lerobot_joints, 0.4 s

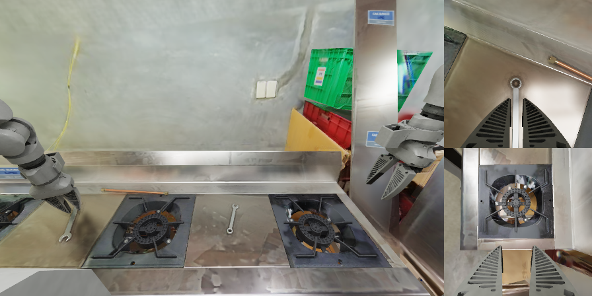R joints 66 -75 -164 -88 22 -1 76, 205 -471 158, 0 14 -99, 100 0 0, 59. L joints -40 71 153 -71 -131 53 18, 240 577 28, 17 7 -98, 38 -92 0, 23. Base. Camera -222 23 553, 86 0 -50, 0 -100 0
{"right_j1.pos": 66.3, "right_j2.pos": -75.0, "right_j3.pos": -163.7, "right_j4.pos": -88.4, "right_j5.pos": 22.1, "right_j6.pos": -0.9, "right_j7.pos": 76.4, "right_grip.pos": 49, "left_j1.pos": -39.5, "left_j2.pos": 71.0, "left_j3.pos": 153.1, "left_j4.pos": -71.1, "left_j5.pos": -131.0, "left_j6.pos": 52.6, "left_j7.pos": 18.0, "left_grip.pos": 19, "forward.pos": 0.0, "left.pos": 0.0, "turn_left.pos": 0.0}

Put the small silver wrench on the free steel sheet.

{"right_j1.pos": 66.3, "right_j2.pos": -75.0, "right_j3.pos": -163.7, "right_j4.pos": -88.4, "right_j5.pos": 22.1, "right_j6.pos": -0.9, "right_j7.pos": 76.4, "right_grip.pos": 50, "left_j1.pos": -42.8, "left_j2.pos": 67.7, "left_j3.pos": 152.5, "left_j4.pos": -69.1, "left_j5.pos": -135.6, "left_j6.pos": 59.8, "left_j7.pos": 21.3, "left_grip.pos": 25, "forward.pos": 0.0, "left.pos": 0.0, "turn_left.pos": 0.0}
